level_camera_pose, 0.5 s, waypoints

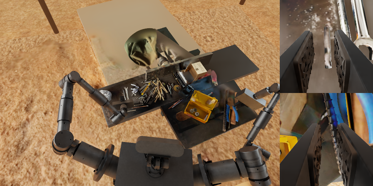R 669 1097 584, -23 96 14, 83 27 -49, 12. L -139 1213 692, -13 71 69, 98 0 18, 18. Camera 1240, 0 85 53, 100 0 0
R667774396477596514583527451012 L465803423487571569598500518018

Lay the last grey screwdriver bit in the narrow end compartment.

R668774396478596514583526451012 L466806423487571569598500518019
